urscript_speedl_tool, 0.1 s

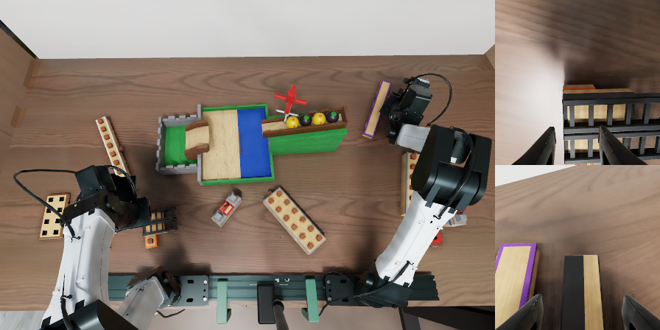R 483 774 508, 37 50 78, 90 1 -44, 49. L -298 728 126, -3 99 16, 98 0 19, 29. Camera 806, -2 94 34, 100 2 0

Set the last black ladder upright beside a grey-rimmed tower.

speedl(in_tool([0.000, 0.000, 0.000, 0.00, 0.00, 0.00]), a=5) # right
rq_move(126) # right
speedl(in_tool([0.000, 0.000, 0.000, 0.00, 0.00, 0.00]), a=5) # left
rq_move(177) # left
